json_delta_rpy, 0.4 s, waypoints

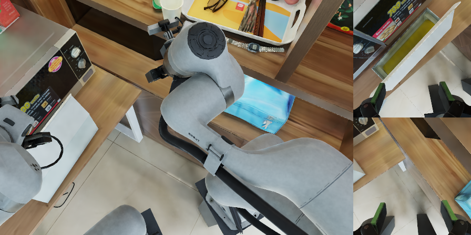R 354 -154 403, 50 0 -87, -1 -100 -1, 85. L 338 295 374, 41 4 -91, -16 -98 -11, 85. Camera -64 38 1037, 38 -20 -90, -47 -88 0

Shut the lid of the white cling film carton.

{"left": {"position": {"x": -12.1, "y": 16.8, "z": -24.9}, "rotation": {"roll": 2.1, "pitch": 13.5, "yaw": -28.4}}}
